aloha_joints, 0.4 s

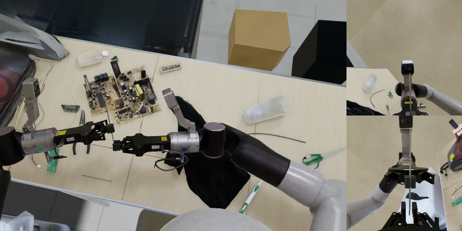R joints 68 17 -86 -89 112 19 30, 283 246 294, -29 95 10, 62 26 -74, 11. L joints 42 58 -48 -112 -91 51 -59, 314 270 326, 40 -92 0, -62 -27 74, 2. Camera 116 61 1036, 35 8 -93, 22 -98 0
[0.732, 1.005, -0.831, -1.946, -1.588, 0.895, -1.028, 0.03, 1.188, 0.290, -1.495, -1.548, 1.950, 0.330, 0.515, 0.16]

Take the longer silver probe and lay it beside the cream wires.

[0.732, 1.005, -0.830, -1.946, -1.590, 0.895, -1.028, 0.00, 1.187, 0.277, -1.495, -1.545, 1.950, 0.325, 0.504, 0.17]
